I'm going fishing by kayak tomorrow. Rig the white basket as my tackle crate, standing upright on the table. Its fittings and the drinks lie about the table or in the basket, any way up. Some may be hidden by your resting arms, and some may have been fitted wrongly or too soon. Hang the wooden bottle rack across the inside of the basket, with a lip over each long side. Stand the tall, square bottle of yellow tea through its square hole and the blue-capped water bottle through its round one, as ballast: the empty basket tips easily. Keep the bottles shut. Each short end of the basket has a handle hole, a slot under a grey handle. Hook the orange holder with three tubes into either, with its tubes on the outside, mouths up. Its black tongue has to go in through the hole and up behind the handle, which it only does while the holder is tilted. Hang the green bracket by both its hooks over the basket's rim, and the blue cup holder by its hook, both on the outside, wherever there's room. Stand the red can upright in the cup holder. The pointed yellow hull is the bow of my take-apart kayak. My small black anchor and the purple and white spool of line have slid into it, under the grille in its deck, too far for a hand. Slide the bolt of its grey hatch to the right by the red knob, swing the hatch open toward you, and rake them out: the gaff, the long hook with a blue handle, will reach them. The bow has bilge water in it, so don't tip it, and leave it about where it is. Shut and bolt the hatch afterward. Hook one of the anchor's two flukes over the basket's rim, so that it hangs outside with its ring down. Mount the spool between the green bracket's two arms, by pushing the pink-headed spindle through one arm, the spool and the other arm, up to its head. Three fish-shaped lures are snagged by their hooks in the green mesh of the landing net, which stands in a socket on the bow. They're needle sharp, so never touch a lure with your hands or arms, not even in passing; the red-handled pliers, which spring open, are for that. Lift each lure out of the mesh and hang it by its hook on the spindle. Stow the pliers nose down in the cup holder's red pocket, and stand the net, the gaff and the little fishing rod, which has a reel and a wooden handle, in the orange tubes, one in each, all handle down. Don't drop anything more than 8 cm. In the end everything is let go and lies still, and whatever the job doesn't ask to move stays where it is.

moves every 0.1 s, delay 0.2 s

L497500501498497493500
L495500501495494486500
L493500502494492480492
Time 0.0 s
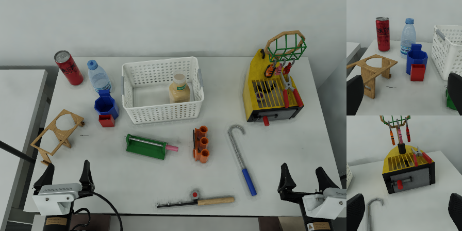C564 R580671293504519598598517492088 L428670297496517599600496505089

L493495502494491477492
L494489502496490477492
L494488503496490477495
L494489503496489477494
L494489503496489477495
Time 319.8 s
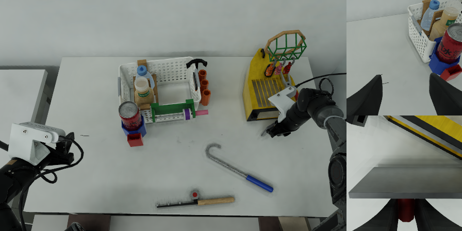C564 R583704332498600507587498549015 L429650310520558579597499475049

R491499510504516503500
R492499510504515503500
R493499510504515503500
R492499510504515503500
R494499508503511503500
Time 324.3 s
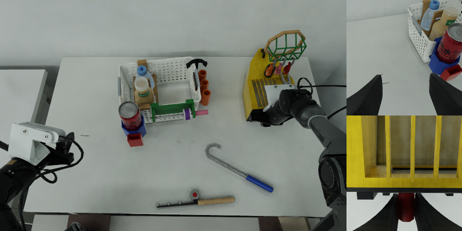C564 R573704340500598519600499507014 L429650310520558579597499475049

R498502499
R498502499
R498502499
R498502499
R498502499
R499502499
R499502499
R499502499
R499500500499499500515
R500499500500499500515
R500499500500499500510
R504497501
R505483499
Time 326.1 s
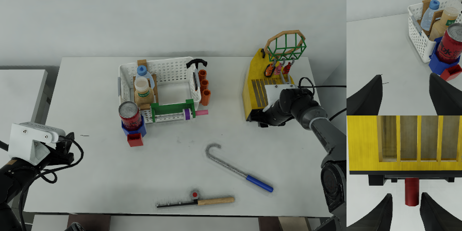C564 R571699338499598519600500506028 L429650310520558579597499475049

R535489491514493490509
R540489503519496489506
R540486513523498489507
R538483518525499490505
R535481522526500491506
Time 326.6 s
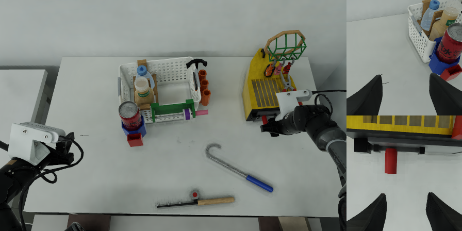C564 R581694331506593535599490510043 L429650310520558579597499475049

R532478524526501492500
R528475525527500494506
R525472525528500495500
R521470525528498495506
R517468525529497496500
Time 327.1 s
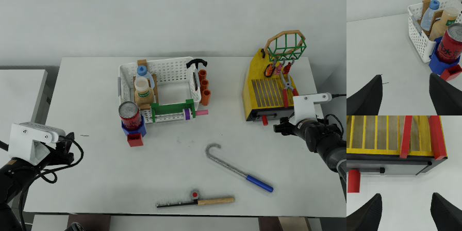C564 R590690336513580559599483502051 L429650310520558579597499475049

R512466524529496498507
R508465524529496501505
R503466523529494504508
R500468523528493506506
R498481522522493507500
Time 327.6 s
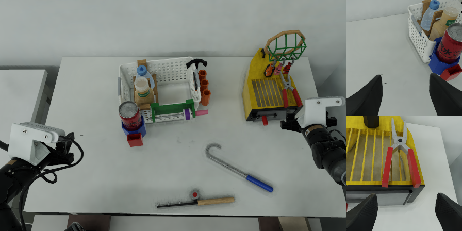C564 R594684342511557581599485497062 L429650310520558579597499475049

R498490522517494507500
R500494520514495506500
R502491516511496504500
R503490513509497501500
R504491512507498499500
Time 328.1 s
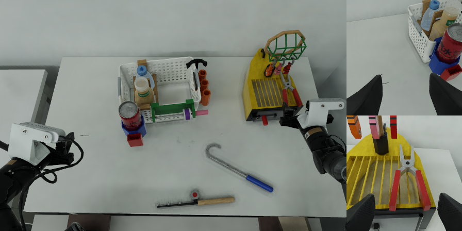C564 R592684347500542591600498501065 L429650310520558579597499475049

R505491512507499499500
R506491512507499499500
R507490513507499499500
R507488514507499499500
R507485513508499498500
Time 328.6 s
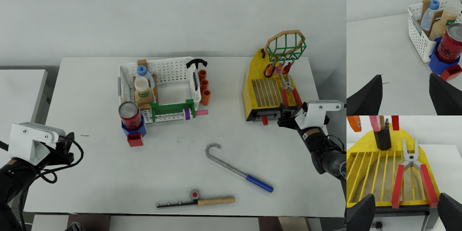C564 R591688348497543590600503502065 L429650310520558579597499475049

R507481513508499497500
R507480512509499496500
R507480512509499496500
R507480512508499496500
R507481512508499496500
R505484509507499497500
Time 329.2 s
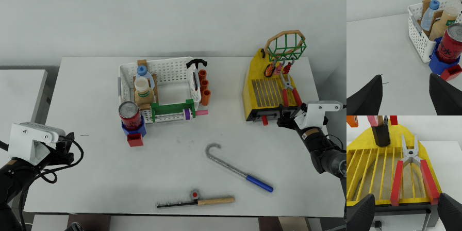C564 R591689348497543590600504502065 L429650310520558579597499475049

R503490506505499498500
R501495503
R501498501
hold
hold
